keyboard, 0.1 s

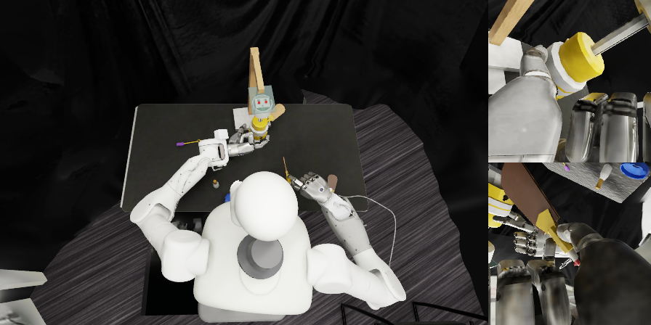R 196 1051 316, -72 42 56, 23 90 -38, 12, tips -37 -91 196, -36 -109 197, -17 -80 100, 3 -81 93, 21 -87 83. L 55 978 509, 45 1 89, 89 -1 -45, 92, tips -49 53 200, -50 161 198, -13 80 100, 8 81 93, 26 87 83. Camera 1275, 1 94 35, 100 -1 0

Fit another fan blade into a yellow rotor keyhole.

R> d1 r2 s4 i2 l1 x12 L> z2
